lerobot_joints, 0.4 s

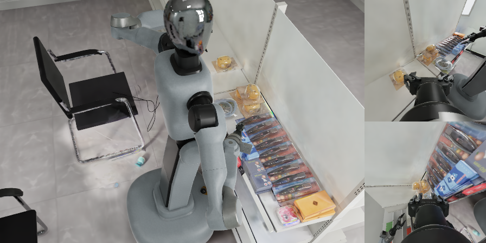R joints -77 29 -22 132 117 12 11, 293 -12 147, 58 69 -44, -29 -33 -90, 36. L joints 150 -39 -99 -98 -42 2 67, 260 503 212, 53 -52 -67, -70 -72 -1, 102. Camera -308 -945 1432, 19 62 -76, 96 -29 0
{"right_j1.pos": -76.7, "right_j2.pos": 29.4, "right_j3.pos": -21.5, "right_j4.pos": 131.6, "right_j5.pos": 116.8, "right_j6.pos": 11.8, "right_j7.pos": 10.9, "right_grip.pos": 36, "left_j1.pos": 149.8, "left_j2.pos": -39.1, "left_j3.pos": -98.7, "left_j4.pos": -97.8, "left_j5.pos": -42.1, "left_j6.pos": 1.7, "left_j7.pos": 66.9, "left_grip.pos": 100}

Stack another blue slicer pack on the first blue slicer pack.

{"right_j1.pos": -87.7, "right_j2.pos": 22.0, "right_j3.pos": -20.7, "right_j4.pos": 133.6, "right_j5.pos": 117.0, "right_j6.pos": 23.3, "right_j7.pos": -0.5, "right_grip.pos": 35, "left_j1.pos": 149.8, "left_j2.pos": -39.1, "left_j3.pos": -98.7, "left_j4.pos": -97.8, "left_j5.pos": -42.1, "left_j6.pos": 1.7, "left_j7.pos": 66.9, "left_grip.pos": 100}
